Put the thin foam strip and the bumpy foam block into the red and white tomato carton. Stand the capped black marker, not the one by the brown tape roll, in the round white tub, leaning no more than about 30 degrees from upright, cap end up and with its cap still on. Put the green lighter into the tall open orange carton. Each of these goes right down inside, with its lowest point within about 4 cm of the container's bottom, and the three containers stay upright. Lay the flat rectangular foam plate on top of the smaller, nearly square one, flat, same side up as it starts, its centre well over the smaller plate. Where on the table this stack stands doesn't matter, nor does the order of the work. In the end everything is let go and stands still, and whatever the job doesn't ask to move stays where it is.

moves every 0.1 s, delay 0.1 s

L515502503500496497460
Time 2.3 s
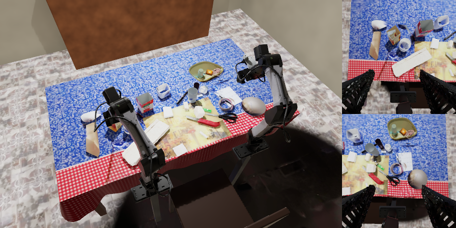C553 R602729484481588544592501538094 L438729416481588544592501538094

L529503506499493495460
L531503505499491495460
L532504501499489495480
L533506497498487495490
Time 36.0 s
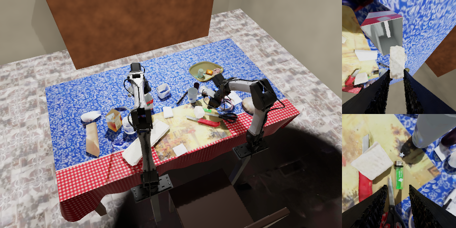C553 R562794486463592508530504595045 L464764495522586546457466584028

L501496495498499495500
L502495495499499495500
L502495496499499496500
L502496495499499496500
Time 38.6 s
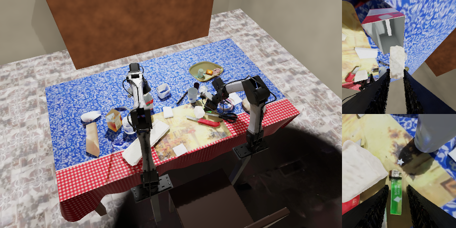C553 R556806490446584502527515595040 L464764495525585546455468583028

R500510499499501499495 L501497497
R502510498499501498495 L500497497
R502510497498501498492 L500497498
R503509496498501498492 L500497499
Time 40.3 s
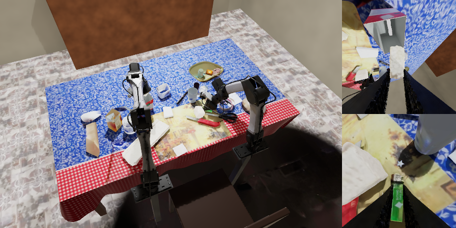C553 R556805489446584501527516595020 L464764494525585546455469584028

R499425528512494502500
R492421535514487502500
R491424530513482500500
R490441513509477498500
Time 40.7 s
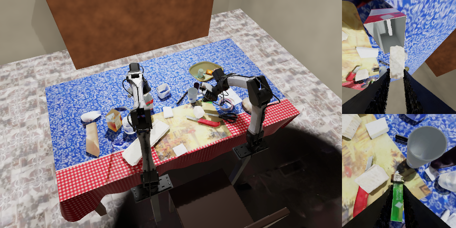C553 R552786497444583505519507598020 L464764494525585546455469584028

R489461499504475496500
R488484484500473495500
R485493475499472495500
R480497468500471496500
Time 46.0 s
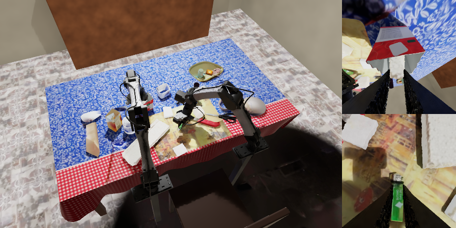C553 R514806452469585457421502561023 L459781492528590534451483586030

R500501500500500500512 L499516506500503501500
L500517505499503501500
L500517505499503501500
L499515504
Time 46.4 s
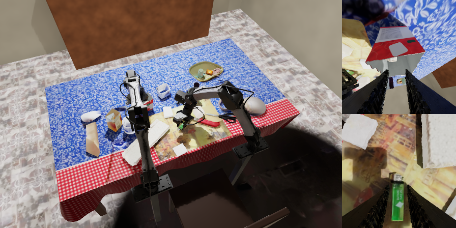C553 R514806452469585457421502561038 L459782492528590534452483586036

L499512505
R503487504 L502496504502502501500
R506475507501499501500 L505481504505502501500
R512470514502502501500 L507471504508503503500
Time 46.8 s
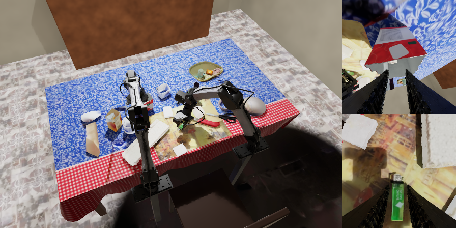C553 R515806452469585457421502561038 L459783492528590533452483586036

R516465520503505501500 L509460504510505504500
R514462521506512501500 L510459502511511509500
R513461518508519500500 L509464500509517513500
R514464513508523498500 L512472498508521517500
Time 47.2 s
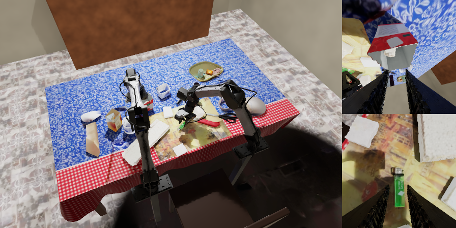C553 R518802455467585459425503566038 L460776493527589537456477587036

R511468516509527498500 L513477495506523519500
R511468519509529498540 L513483491504524520540
R512467520509530499540 L512481489504524520540
R515463521509531500537 L512476489505525521521
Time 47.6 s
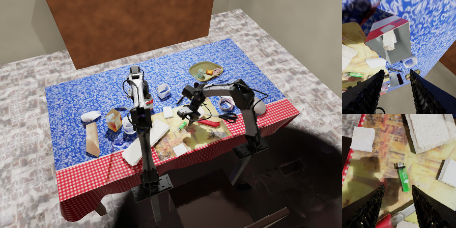C553 R523795455464588469443505582067 L465772492524590536479469593065

R518460523509531501517 L513473488506525521500
R522458524509531502509 L514474488506526521500
R525458525508532502500 L515478487506526520500
R531458527508532503500 L515486486504525520500
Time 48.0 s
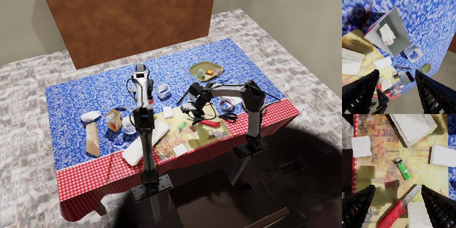C553 R529787456459589482466503594093 L470767489519591535506463593075

R534458528507532503500 L514492486502524519500
R526467524507524502500 L509493492502518516500
R527467522506523501500 L508494492503518515500
R533469520504523500500 L508494490503518516500
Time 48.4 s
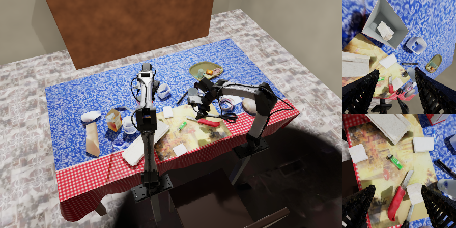C553 R536777461454589496491500600093 L475766486515593533530464588075

R534471518504522499500 L507493491503516514500
R538467518505522500500 L510491495505517515500
R540467517504523500500 L511492497505518515500
R539470516504521499500 L509494498505517514500
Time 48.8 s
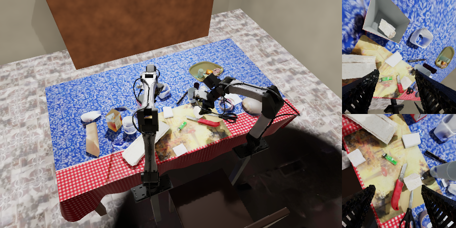C553 R544770465453588504509500600093 L479767481512595529546469583075

R542469516504522499500 L510494501506518514500
R543468516504523499500 L509495502507518514500
R540468516504522499500 L508495503508517514500
R541464517505522499500 L509496504508518514500
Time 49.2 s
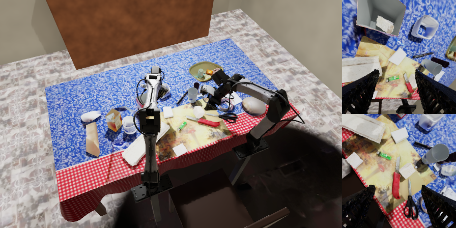C553 R554764467455588511528502596093 L483769478509596526562474574075

R542460518505522500500 L510497506509519514500
R540460518506521500500 L509497507509517513500
R542459517507522500500 L509500507508518514500
R543460514506522499500 L510502508509518514500
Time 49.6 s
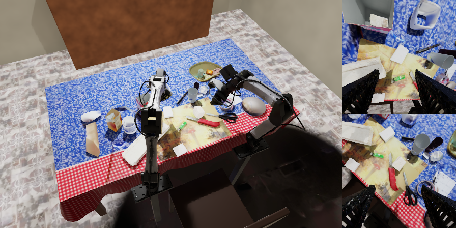C553 R564757471458589519546504589093 L487772476506596526576479562075

R542463514506521499500 L508501509509517514500
R544462514506522499500 L509504510509518514500
R546462513506522499500 L509505512509519514500
R543463512506520498500 L508505512509517513500
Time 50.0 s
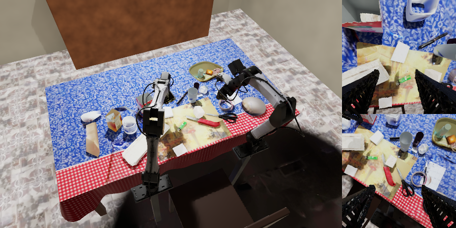C553 R573750475461589526562505578093 L491777475502597526586486548075

R544462511506521498500 L508508513509517513500
R545462510506522498500 L508511514509518514500
R543466509505520498500 L507510514509516513500
R542469508505519497500 L505509515509512511500
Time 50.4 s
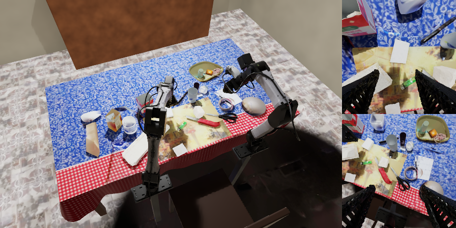C553 R584741479466588533576505565093 L494783474498596527594493533075

R538473507504517496500 L502508517509509508500
R535476507503516496500 L499508517508506507500
R531480506503514496500 L499508516507504506500
R527484504503512496500 L499507514506503506500
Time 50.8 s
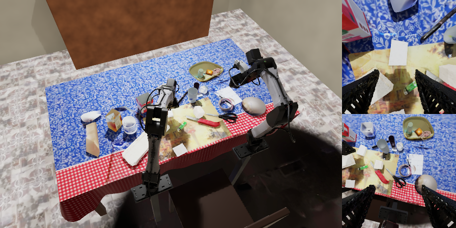C553 R592735482471588538585505553093 L495787476497595530597496525075

R524485503503510496500 L499510513505502505500
R522484504504509496500 L499513512504502505500
R521484505505509496500 L499514512504502505500
R520485504505508496500 L499516511503502505500
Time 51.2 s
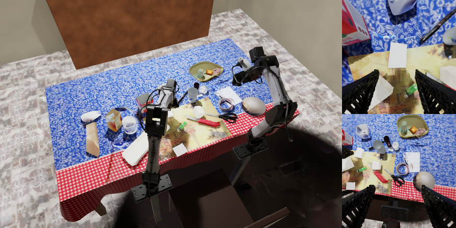C553 R596733483473588538588506547093 L495788477497595532597496523075

R520485503505508495500 L498518511503501505500
R520485504505508495500 L498520511502501505500
R518486504505507495500 L498519510502501505500
R517487503504506496500 L498516509502501505500
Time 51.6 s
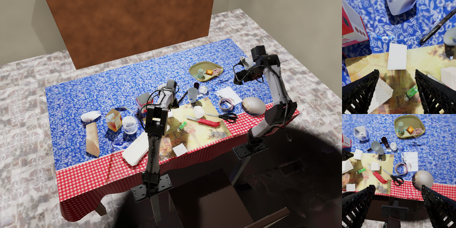C553 R598732483475588539590506543093 L495790478497594533597495523075

R515488502505506496500 L498513508502501505500
R514488502505505496500 L498511508502501505500
R513489501505504495500 L499511508502501505500
R513489501505504496500 L498511508502501505500
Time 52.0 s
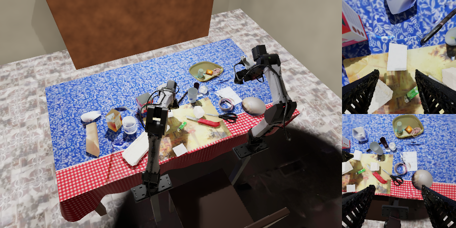C553 R599732484476589539591506542093 L495791478497594533597496522075

R513489501505504496500 L498511508502501505500
R513488502505504496500 L498511508502501505500
R513488502505504495500 L498511508502501505500
R513488502506504495500 L498511507502501505500
R513489502506504495500 L498510506501500504500
R512489501506504496500 L500506504
R512489501506504496500 L501502504
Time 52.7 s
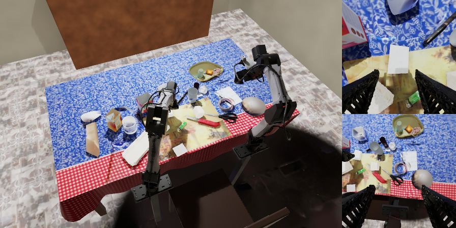C553 R599732484476589539591506542093 L494793479494594533597498522075

R512489501506504496500 L501501504
R512489501506504496500 L501501504
R512489501506504496500 L502500504
R511489501505503496500 L502500503
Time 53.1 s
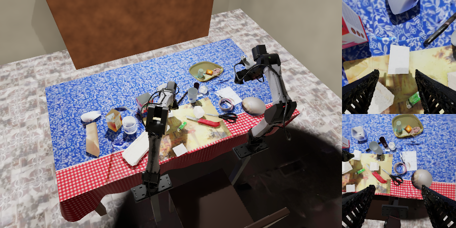C553 R599732484477589539591506541093 L494793479494594533597498523075

R508489501505503497500 L501501503
R505491500504502498500 L502501503
R503494499503501499500 L502501503
R502494499 L502501503
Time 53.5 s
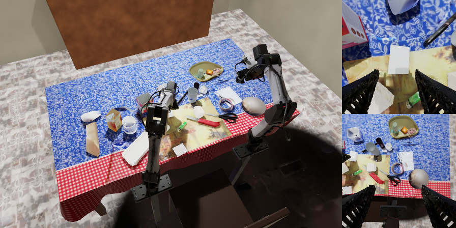C553 R601730484480589542592502539093 L494793479494594533597498523075

R502494499 L502501503
R502494499 L502501503
R501495499 L502501503
R501495499 L502501503
R501495499 L501500503
R501495499 L501500503
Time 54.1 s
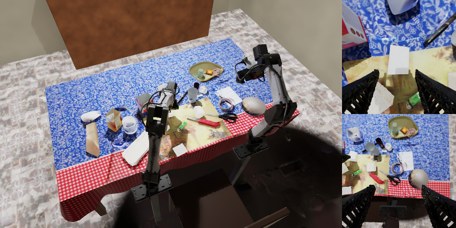C553 R601730484480589542592502539093 L494794479493594533597499522075

R501495499 L500499502
R501495499 L500498502
R501497500 L500498502
R500498501 L500498502
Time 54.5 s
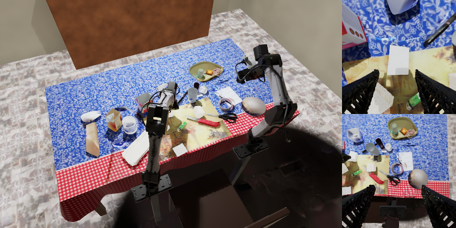C553 R602729484481588543592501539093 L494794479493594533597499522075

R500498501 L500498502
R500499501 L500498502
R500499501 L501509505
R500499501 L502520509501501501500
L501528510
L500530509
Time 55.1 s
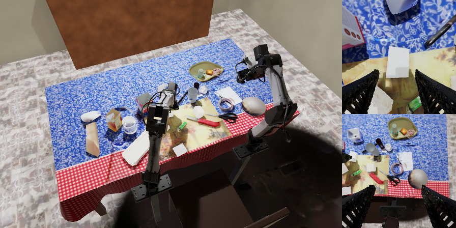C553 R602729484481588543592501539093 L495797481493594534598500522075

R500498501 L500524506
R500499501 L499519504
L498517503
L498517503
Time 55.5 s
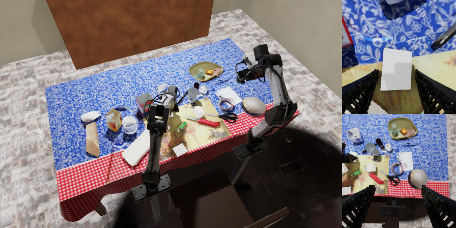C553 R602729484481588543592501539093 L495805482493594534598500521075

L498513502
L497509500
L498509497499500500495
R500499501 L498509496498500500495
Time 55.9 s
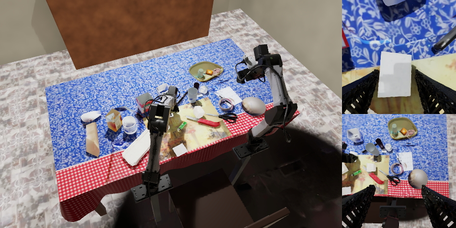C553 R602729484481588543592501539093 L495806484492593536598500521075

L498509495498500500492
L498509495497500499492
L499509495497500499492
L499509494497501499492
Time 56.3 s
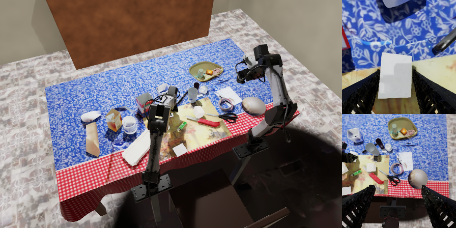C553 R602729484481588543592501539093 L495806484492593537598500521064

L500509494497501499492
L500509493497501499492
L500509493497500499492
L499509493497500499495
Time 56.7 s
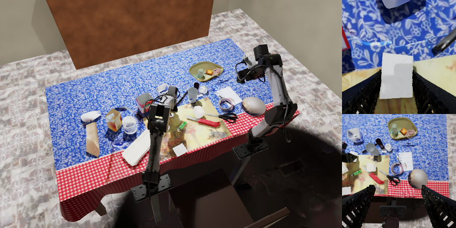C553 R602729484481588543592501539093 L495806485492592537598500521058

L499509493497500499495
L499498492497500499506
L499488491497500499500
L499472486496502499500
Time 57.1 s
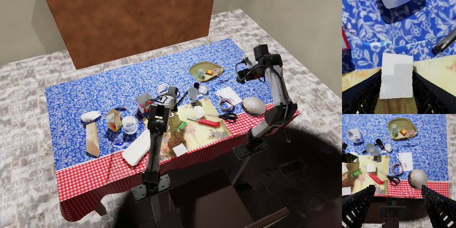C553 R602729484481588544592501539093 L495806485492592537598500521058

L499457482496504499500
L500442469497512499500
L501430460499520498500
L502434453500523498500
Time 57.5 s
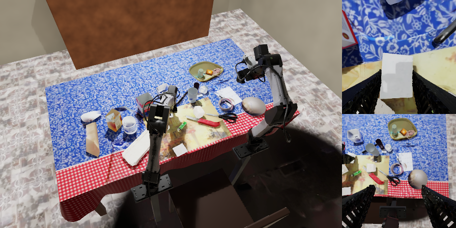C553 R602729484481588544592501539093 L494800480492593535599503516058

L503449448498523498500
L503467446496523498500
L503483459494517498500
L502484459495516497500
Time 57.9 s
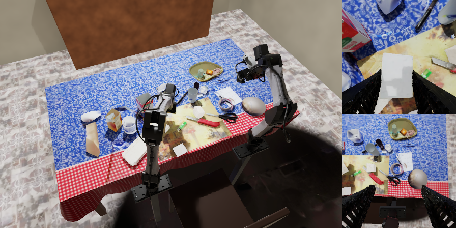C553 R602729484481588544592501539093 L494785468498593537600504496058

L502482457497516497500
L500479447498517497500
L500477457499514496500
L501479458500514496500
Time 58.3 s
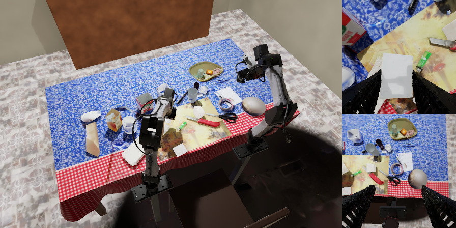C553 R602729484481588544592501539093 L494783457502594534598505481058

L501486455499515496500
L500491446497516496500
L501489457498513496500
L501489457499513496500
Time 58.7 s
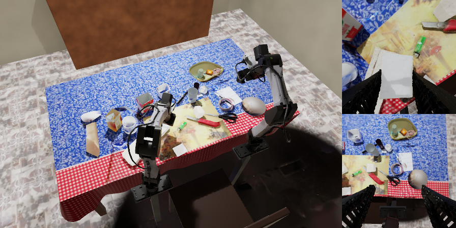C553 R602729484481588544592501539093 L493780445507594534595505468058

L502493453499514496500
L502497444498515496500
L503495455498513496500
L504497456498514496500
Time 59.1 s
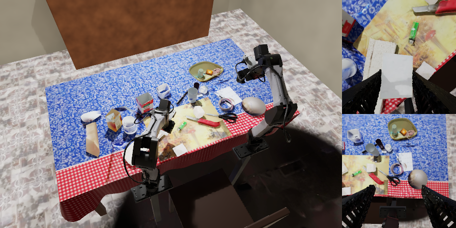C553 R602729484481588544592501539093 L492779433510594534590506457058

L505501453497515496500
L505505444496516496500
L506501453497514495500
L509504454497516495500
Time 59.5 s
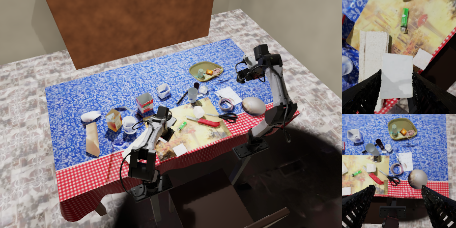C553 R602729484481588544592501539093 L492780422514594532584506446058

L512509452497518495500
L513512449496519496500
L517513454496522496500
L521515461495524495500
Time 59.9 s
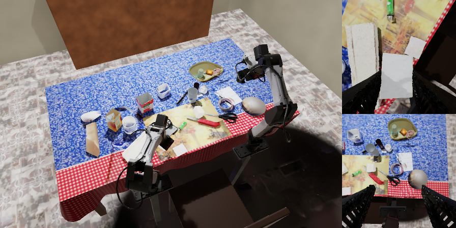C553 R602729484481588544592501539093 L493783411519594530575506434058

L518512470495519495500
L519511482496514495500
L520508492497510495500
L520509496498508495500
